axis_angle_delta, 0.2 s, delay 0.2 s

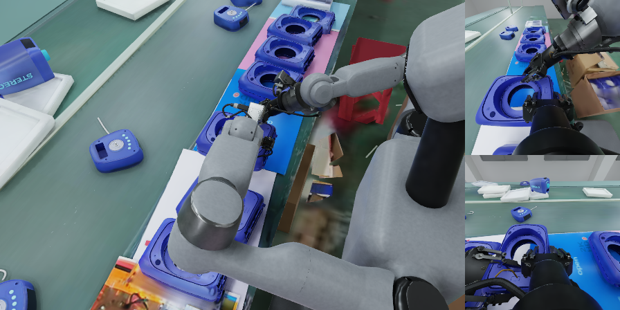R 474 -347 137, 73 1 -68, 1 -100 0, 34. L 386 -282 136, -1 -67 -74, -100 0 1, 49. Camera 193 468 985, 23 -60 -77, -93 -37 0

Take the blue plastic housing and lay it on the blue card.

right position: 0.0 -0.1 0.0; rotation: 0.16 -0.96 0.22 0.1; gripper: 0.0
left position: 0.0 0.0 0.0; gripper: 8.0
